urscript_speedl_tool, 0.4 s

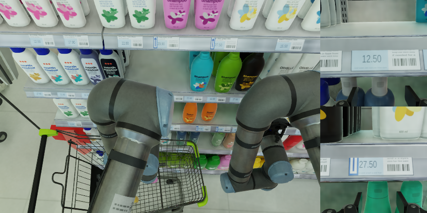R 407 825 491, 5 19 98, 100 0 -5, 53. L -45 826 519, 6 20 98, 100 0 -6, 69. Camera 749, -2 85 52, 100 2 0

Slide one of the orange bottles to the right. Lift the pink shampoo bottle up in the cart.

speedl(in_tool([0.000, -0.001, 0.000, -0.01, 0.00, 0.00]), a=5) # right
rq_move(101) # right
speedl(in_tool([-0.001, 0.000, 0.001, 0.00, 0.00, 0.00]), a=5) # left
rq_move(52) # left
